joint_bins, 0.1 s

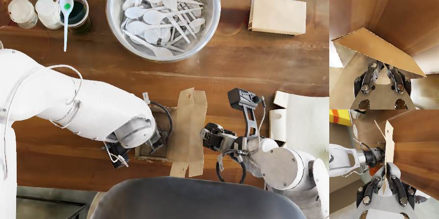R joints -97 -60 77 -134 -28 36 67, 285 -72 164, 32 63 -71, 0 -75 -66, 2. L joints -10 -83 55 -99 153 -14 15, 288 45 12, 0 -21 -98, 82 55 -12, 0. Camera 193 13 1047, 16 1 -99, 9 -100 0

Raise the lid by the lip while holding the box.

130 127 125 128 126 131 128 0 128 128 128 128 128 128 128 0
